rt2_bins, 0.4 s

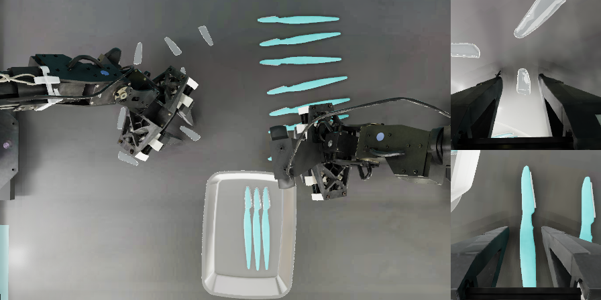R -7 -120 14, -6 36 -93, 99 16 0, 23. L 35 87 14, -23 -34 -91, 83 -56 0, 30. Camera -12 -9 870, 1 2 -100, 1 -100 -2

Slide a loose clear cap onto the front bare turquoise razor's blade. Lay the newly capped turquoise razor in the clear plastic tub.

0 127 128 129 128 128 129 205 128 128 128 128 127 128 187
